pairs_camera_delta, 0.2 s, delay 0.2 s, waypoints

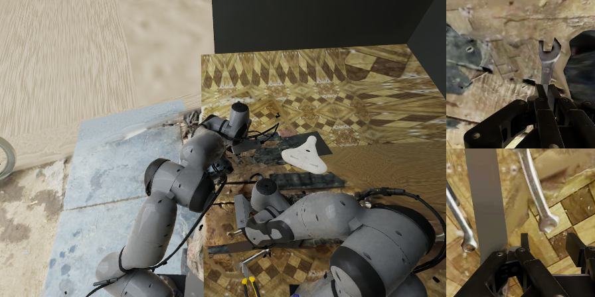R 150 320 1156, 2 56 83, -8 -82 56, 49. L 75 23 1366, 2 57 82, -95 26 -16, 10. Camera 1214, -2 -55 -83

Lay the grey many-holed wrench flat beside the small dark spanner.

R: position x=+66 y=-9 z=-2 rotation rx=+0.9 ry=+7.8 rz=+11.3 grip=+1 | L: position x=-4 y=-22 z=-36 rotation rx=+0.9 ry=+0.4 rz=-0.1 grip=-10
